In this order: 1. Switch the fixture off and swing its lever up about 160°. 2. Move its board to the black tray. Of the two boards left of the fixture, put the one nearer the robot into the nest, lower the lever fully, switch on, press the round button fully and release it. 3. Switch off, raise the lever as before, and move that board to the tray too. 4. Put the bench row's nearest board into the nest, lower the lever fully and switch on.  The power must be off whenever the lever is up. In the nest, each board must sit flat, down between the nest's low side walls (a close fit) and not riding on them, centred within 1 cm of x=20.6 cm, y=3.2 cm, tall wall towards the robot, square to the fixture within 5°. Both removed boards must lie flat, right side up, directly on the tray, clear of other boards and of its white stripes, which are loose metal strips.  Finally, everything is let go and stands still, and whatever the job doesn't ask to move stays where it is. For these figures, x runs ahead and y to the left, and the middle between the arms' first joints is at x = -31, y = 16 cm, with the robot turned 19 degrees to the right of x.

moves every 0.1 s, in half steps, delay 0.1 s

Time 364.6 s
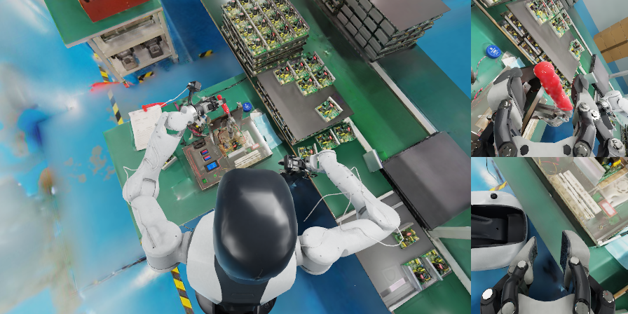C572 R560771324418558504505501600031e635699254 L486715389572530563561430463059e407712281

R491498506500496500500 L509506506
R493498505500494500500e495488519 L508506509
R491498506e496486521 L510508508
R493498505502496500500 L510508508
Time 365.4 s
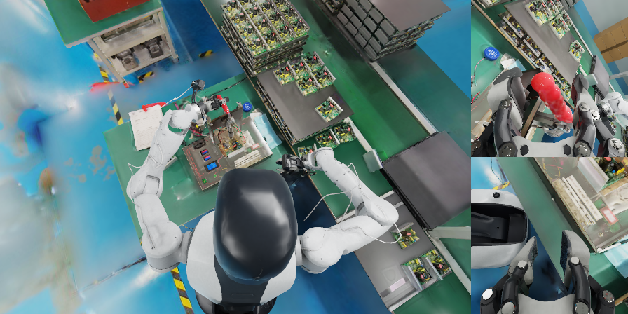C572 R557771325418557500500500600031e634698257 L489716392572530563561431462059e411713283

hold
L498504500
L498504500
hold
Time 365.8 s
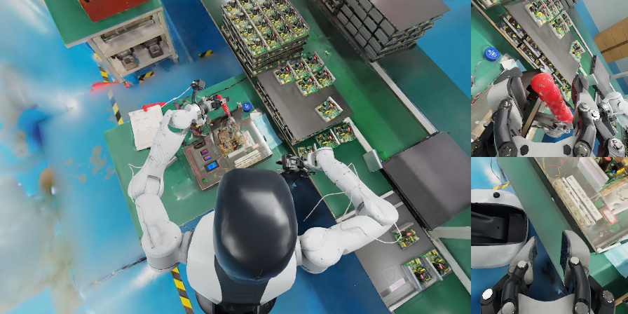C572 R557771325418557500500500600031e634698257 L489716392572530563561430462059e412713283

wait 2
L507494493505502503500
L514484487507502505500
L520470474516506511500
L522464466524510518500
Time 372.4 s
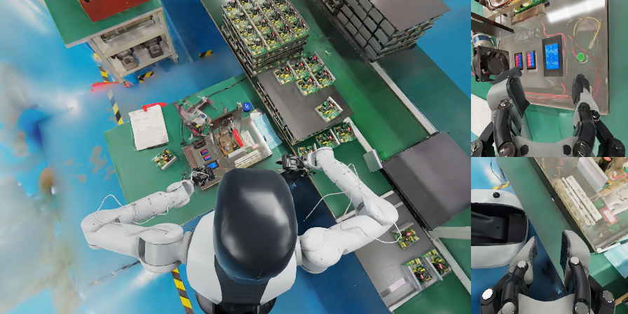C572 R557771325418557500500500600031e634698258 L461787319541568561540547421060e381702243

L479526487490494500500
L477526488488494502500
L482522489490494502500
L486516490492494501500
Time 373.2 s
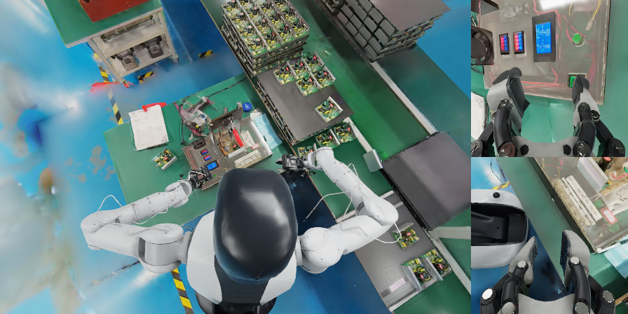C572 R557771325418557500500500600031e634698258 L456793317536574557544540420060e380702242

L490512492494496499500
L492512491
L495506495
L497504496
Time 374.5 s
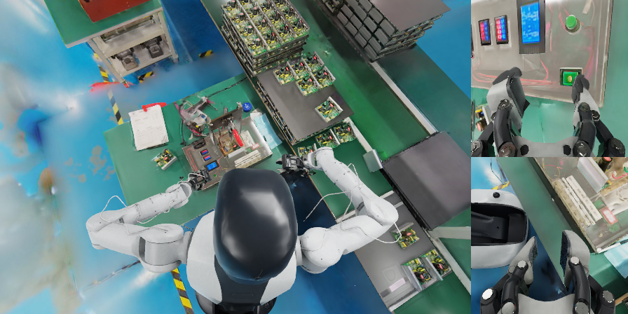C572 R557771325418557500500500600031e634698258 L454803315536575556546538420060e382706243

L499508496
L497494494
L497482494
L516456507
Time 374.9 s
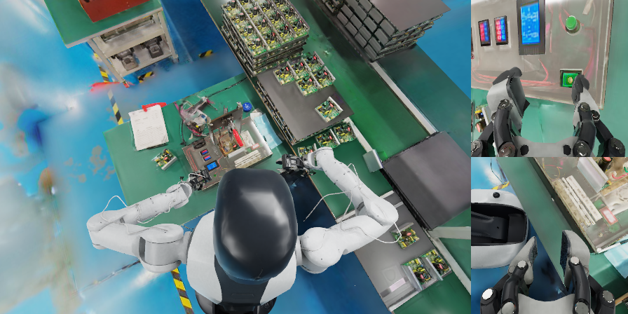C572 R557771325418557500500500600031e634698258 L454803315535575555546538420060e382706243

L535436524
L547450534
L544478533
L539494524
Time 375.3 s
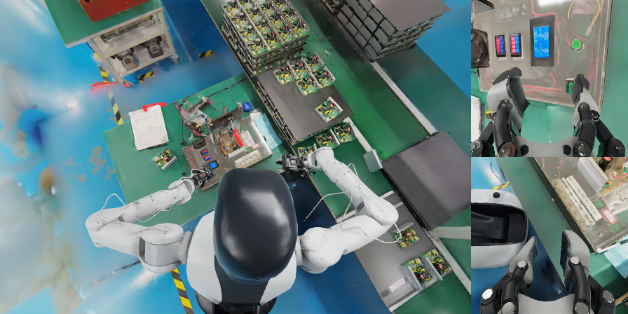C572 R557771325418557500500500600031e634698258 L461795319535576555546537419060e383706245

L528496521
L522496518
L517496515
L510498510
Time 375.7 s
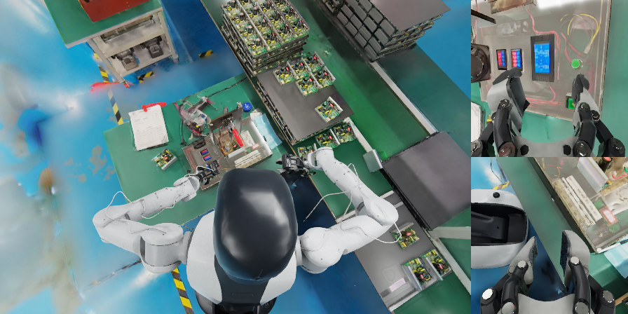C572 R557771325418557500500500600031e634698258 L465794322535576555546537419060e385710248

L510498508
L510498508
L512496510
L512498510e510516500
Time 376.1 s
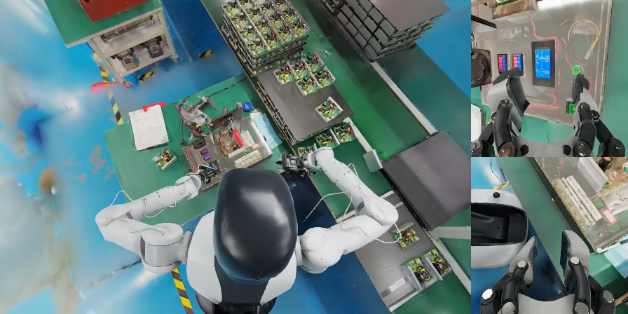C572 R557771325418557500500500600031e634698258 L467794323535576555546537419060e386712249

L512498510e508516501
L507500503
hold
hold
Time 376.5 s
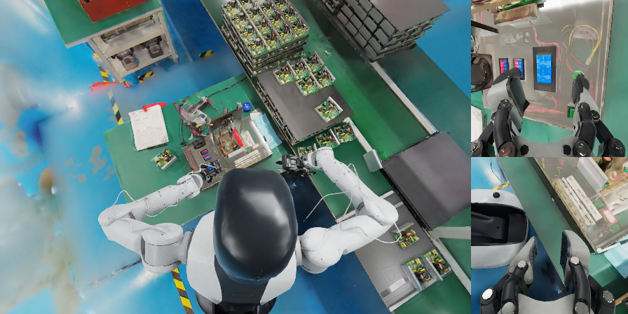C572 R557771325418557500500500600031e634698258 L469794325536575555546537419060e388714249

hold
L500510502
L500524502
L500530500
L499528496
L500522498
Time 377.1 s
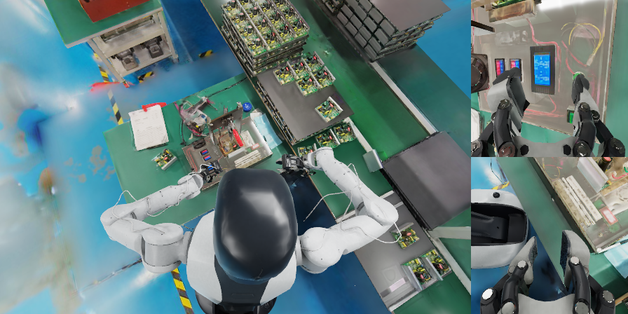C572 R557771325418557500500500600031e634698258 L468799325535575555546538420060e389716249

L502518498
L502514500
L502514500
L500514500
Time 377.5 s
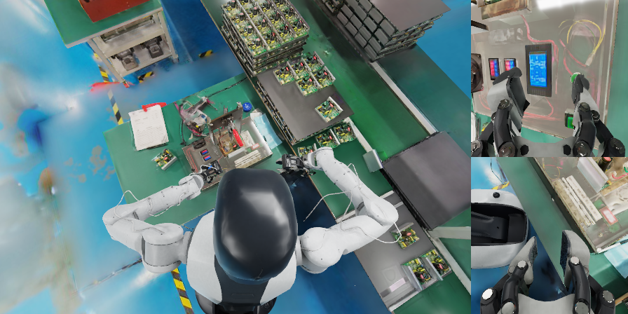C572 R557771325418557500500500600031e634698258 L469801325535575555546537420060e390717249

L500516498
L500512498
L499508496
L499508494
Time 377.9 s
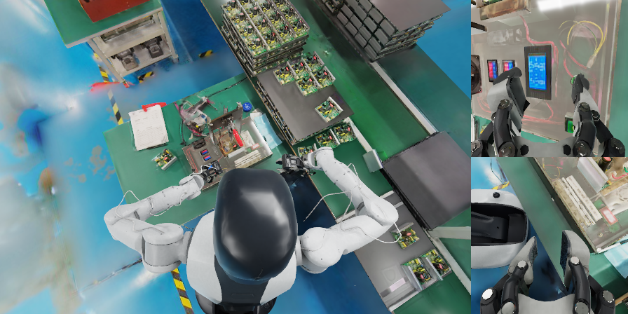C572 R557771325418557500500500600031e634698258 L469802326536575556546538420060e390718249

L497508494
L497508494
L497508494
L497508494
L497508494
L497508494
L497508494
L497508494
L497508494
L497508494
L497508494
L497498494
L497488494
L486464488
L476444488
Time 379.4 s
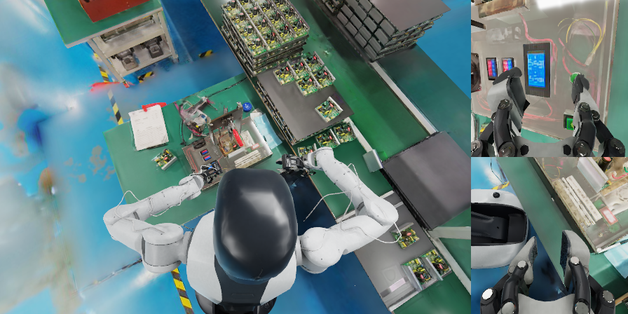C572 R557771325418557500500500600031e634698258 L468800324535576555546537419060e388715248

L454460484
L442484474
L440498470
L451516478
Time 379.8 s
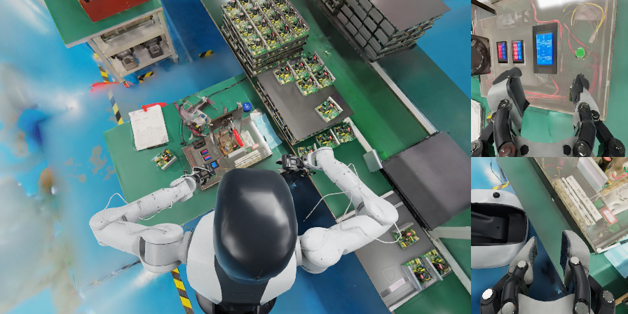C572 R557771325418557500500500600031e634698258 L459796320536575555546537419060e383708245

L460534483
L476540488
L489536496
L502524502
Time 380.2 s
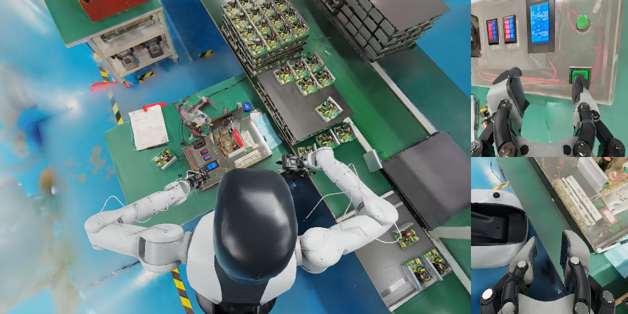C572 R557771325418557500500500600031e634698258 L452802318535576555546537419060e382706242

L502520500
L502510500
L501508496
L501496494
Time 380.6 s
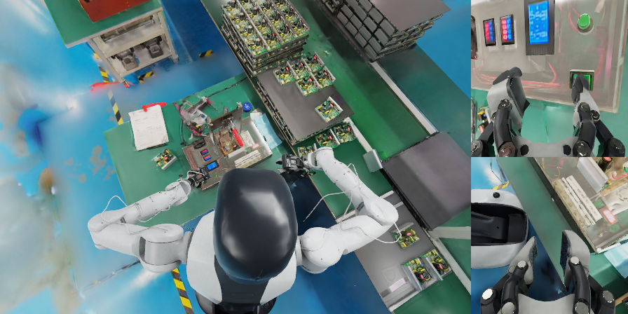C572 R557771325418557500500500600031e634698258 L453804319536575556546538420060e383707243

L501484494
L501458494
L502434502
L503438506
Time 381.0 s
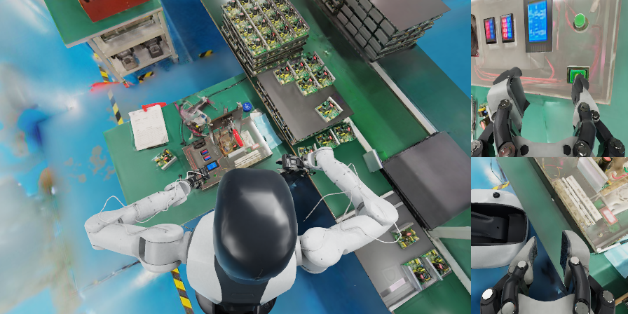C572 R557771325418557500500500600031e634698258 L452799317535576555546537419060e381704242

L503454506
L502478502e497494492
L503488504e501502494
L502496500
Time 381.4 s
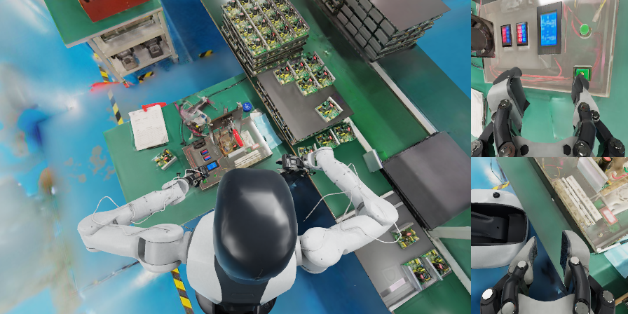C572 R557771325418557500500500600031e634698258 L452792317535576555546537419060e380700241

L506496501
L504496501
L504496501
L504496501
L504496501
L504496501
L502498502
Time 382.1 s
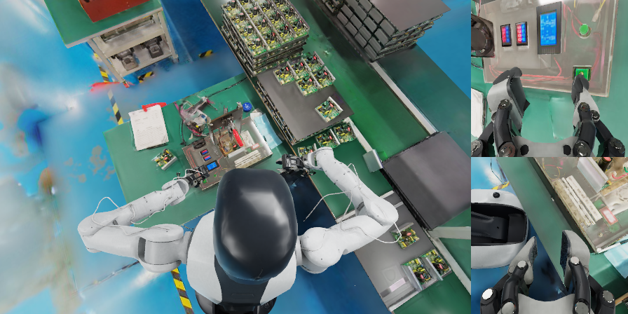C572 R557771325418557500500500600031e634698258 L452792317535576555546537419060e380700240

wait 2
L509490504504502499500
L516482509508504501500
L534460518516512499500
L547444526524518498500
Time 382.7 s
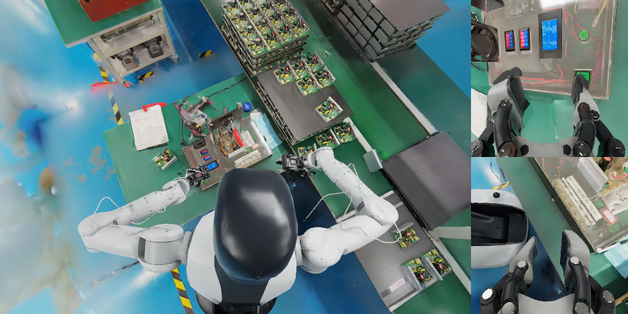C572 R557771325418557500500500600031e634698258 L455789319537572558543542420060e380701241

L558430530530520497500
L563428531532520496500
L565424533532522496500
L565424533532522496500
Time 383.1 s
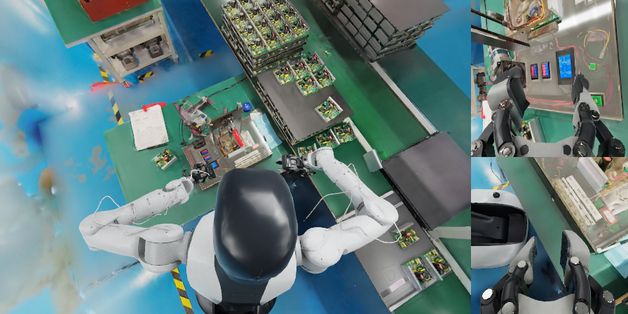C572 R557771325418557500500500600031e634698258 L466777325547560565533557424060e380702242

L565424533534522496500
L565424533534522496500
L563424533532522498500
L561424534532522498500
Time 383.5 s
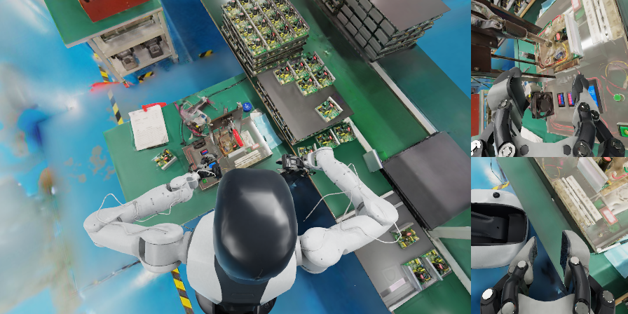C572 R557771325418557500500500600031e634698258 L479762331558543569522573435060e382705245

L561424534534522496500
L561426536534522496500e520532523
L564432539530522499500e528538530
L565434543530520497500
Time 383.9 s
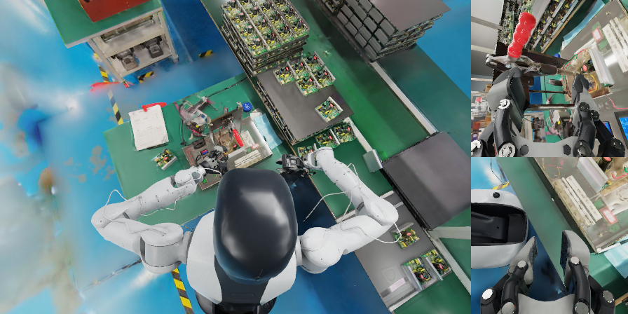C572 R557771325418557500500500600031e634698258 L494746338572525565513587453060e387711251

L561458548520512496500
L557482549510506498500
L541496535506502501500
L541500537502500500500
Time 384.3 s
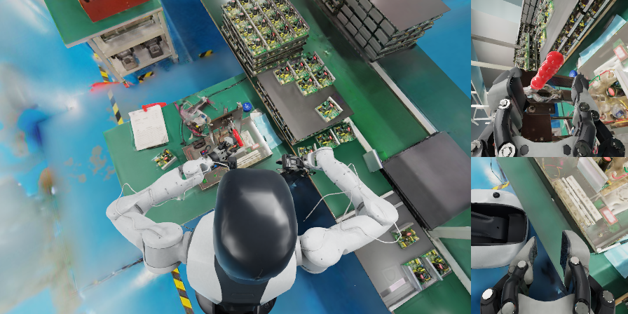C572 R557771325418557500500500600031e634698258 L504740346576517562512591461060e394718258

L549506544
L536502532
L515472516488496490500
L503446506474494482500
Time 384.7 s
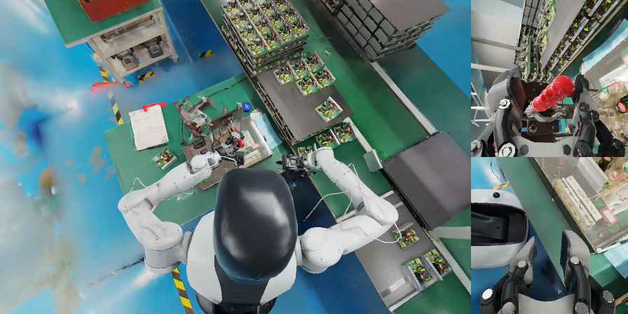C572 R557771325418557500500500600031e634698258 L511740352576518563514589457060e400722264

L503428504471494477500
L501424506475492474500e508508501
L497426515475490474500e510510500
L491430520473490474500
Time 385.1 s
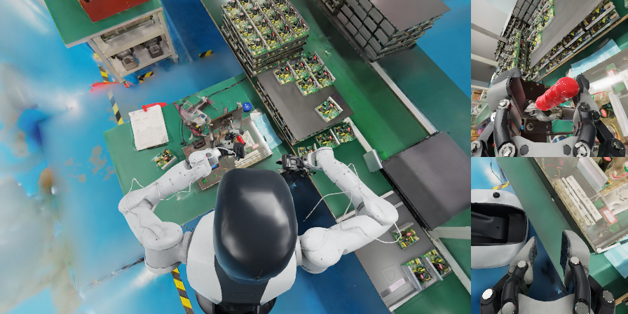C572 R557771325418557500500500600031e634698258 L512731351576521561527576441061e401722265

L486434525473490474500
L483434529475488476500
L478440536475488476500
L475444539473488476500
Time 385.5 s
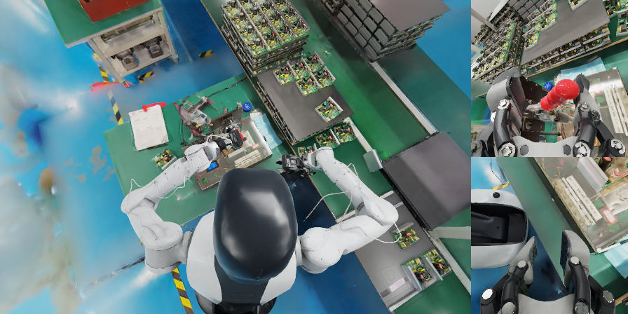C572 R557771325418557500500500600031e634698258 L511721354576521561542555428061e403723266

L471450544471486477500
L468454548472486479500
L467462553471486477500
L465468555471486477500e524506518
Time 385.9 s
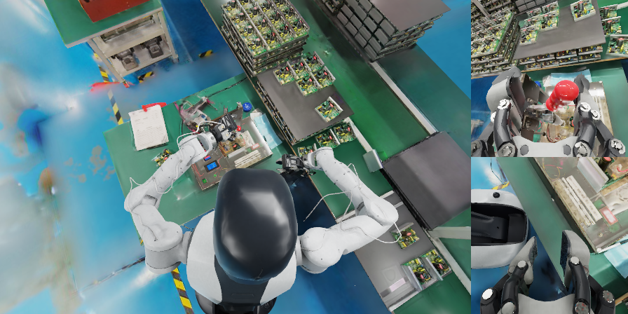C572 R557771325418557500500500600031e634698258 L507711361576522561555527421061e407723270

L463478555472486479500
L463484553470484479500
L461490556468484479500
L463496555468486479500
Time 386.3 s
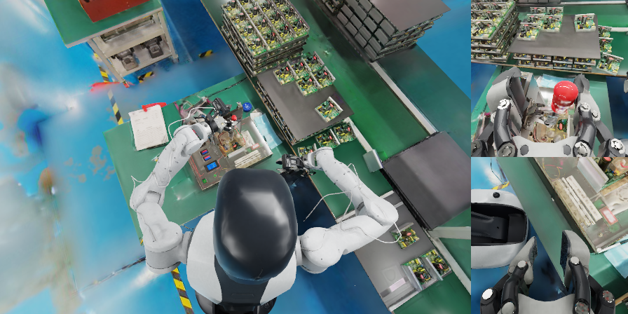C572 R557771325418557500500500600031e634698258 L502707369575523561563500422061e411723274

L463504555468486479500
L463508553468484479500
L465516553468484479500
L466522551468486479500
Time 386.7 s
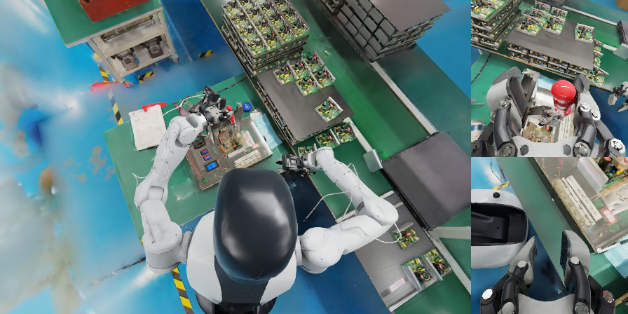C572 R557771325418557500500500600031e634698258 L497706377574525562567477429061e414723277

L468528548467486477500
L468534546466486478500
L471540542466486480500
L474540535469488483500
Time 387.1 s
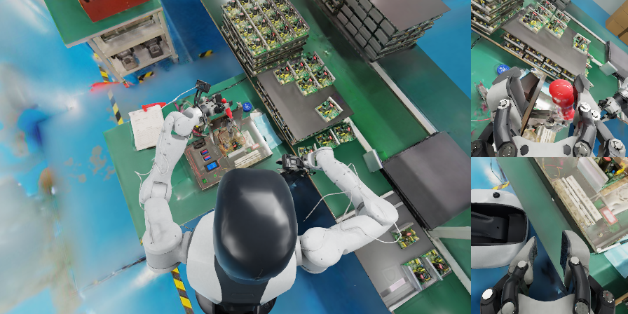C572 R557771325418557500500500600031e634698258 L492710387573526563566449445061e419723280

L484534523478492490500
L487532519482494491500e519506503
L488532514484494491500
L490532512484494493500
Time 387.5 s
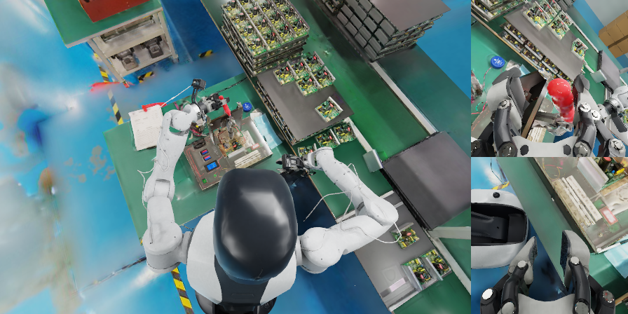C572 R557771325418557500500500600031e634698258 L489714391572527563563437455061e422723282

L492530510487496494500
L493528507489498496500
L495526507489498498500
L495526505491498497500
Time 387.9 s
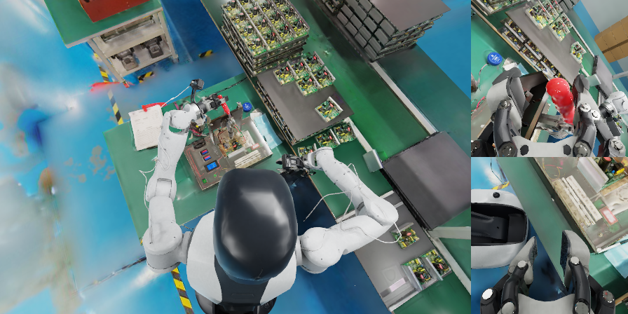C572 R557771325418557500500500600031e634698258 L488716393572528563562433459061e424724282

L495526505491498497500
L497524505492498499500
L498520500494500501500
L500514498
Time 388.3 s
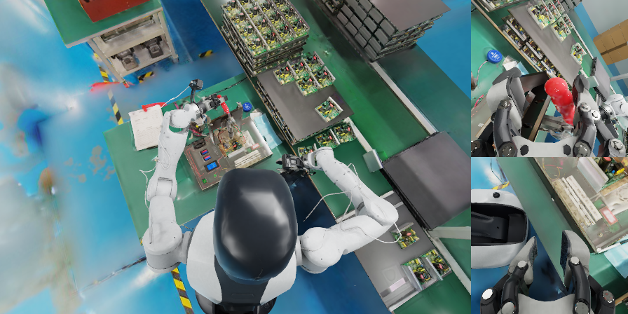C572 R557771325418557500500500600031e634698258 L487718394572528564561430462061e424723282

L500514498
L500514498
L500514498
L500512498
L500512498
L500512498
L500512498
L500512498
L502512498
L502512498
L502512498
L500502488
L500492480
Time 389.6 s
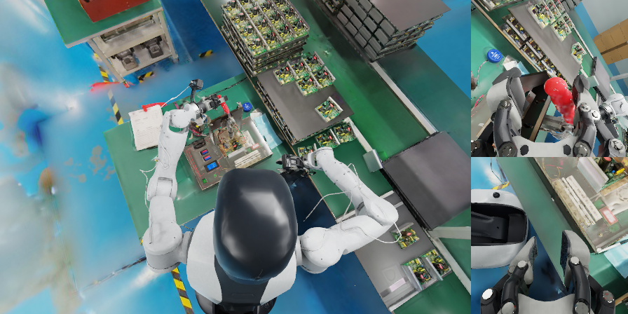C572 R557771325418557500500500600031e634698258 L487718394572529563561430463061e424724282

L481478465
L460468456
L456470461
L458482457
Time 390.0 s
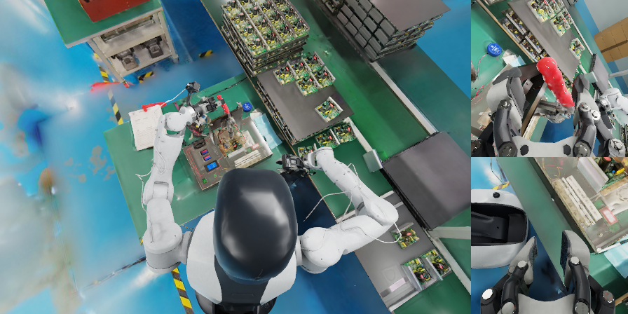C572 R557771325418557500500500600031e634698258 L483715387572531562561430464061e419725278

L456488447503502504500
L449494442505502505500
L467494463
L475504460505502505500
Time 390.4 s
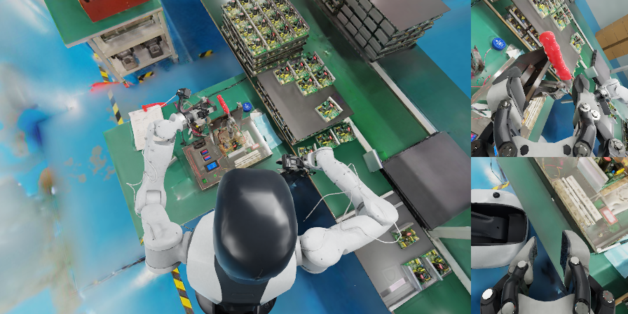C572 R557771325418557500500500600031e634698258 L475714378572531562562432462061e412727270

L472508446505506507500
L464514435506506509500
L474510458505502507500e483512460
L478512457505504507500e486512458
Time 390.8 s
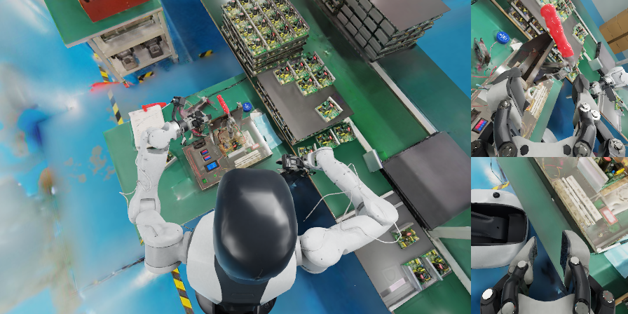C572 R557771325418557500500500600031e634698258 L469716368572533561565436458061e406729261

L476516445508506509500
L468522435508506511500
L478514457505504507500
L485526464505506507500
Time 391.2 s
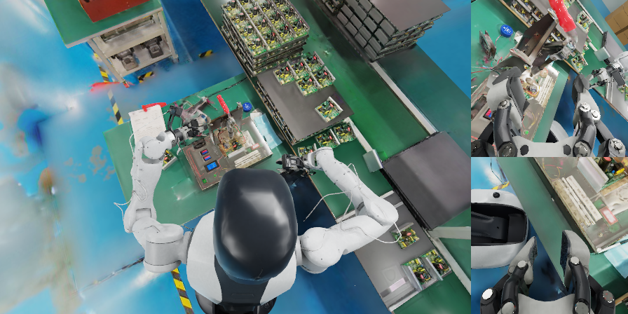C572 R557771325418557500500500600031e634698258 L464720357572535560567443452061e402730250

L490540455508510511500
L487552448509510515500
L490534467508506509500
L500540478508508509500
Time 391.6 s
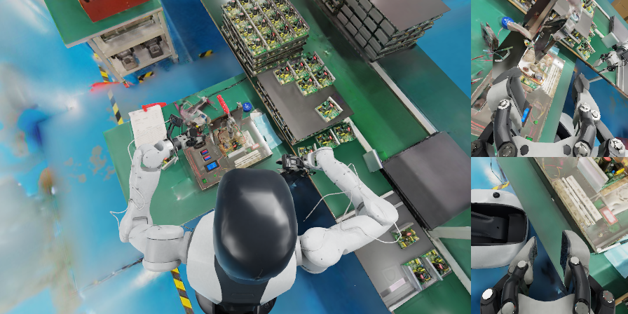C572 R557771325418557500500500600031e634698258 L462727349573537557567450445061e400731243

L506554479510512512500
L512570474511514514500
L507546482506508509500
L512546488505508507500
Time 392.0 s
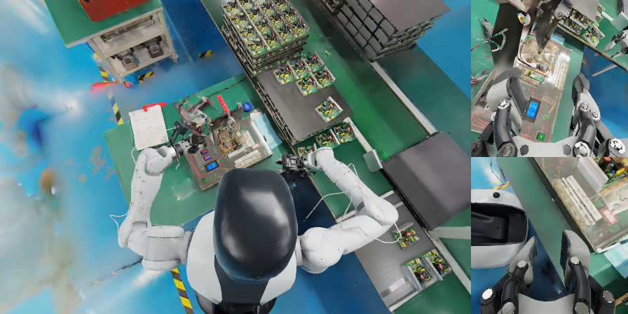C572 R557771325418557500500500600031e634698258 L463738345574540554567460437061e400732238

L517556493510510510500
L522572488508512513500
L515546491505508507500
L515546493505508505500e520516496
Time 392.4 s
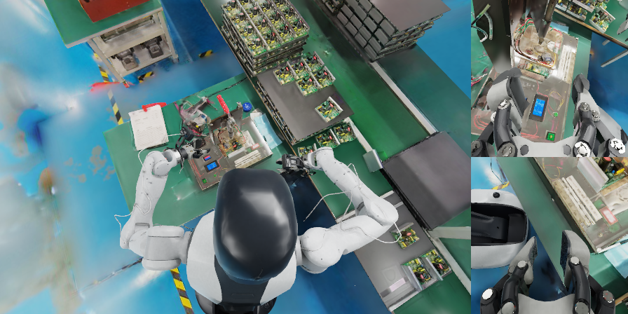C572 R557771325418557500500500600031e634698258 L466749343575542551565469430061e401733236

L519558495510512510500e524520498
L525570491510512510500
L517544495505508505500
L517544493505508507500
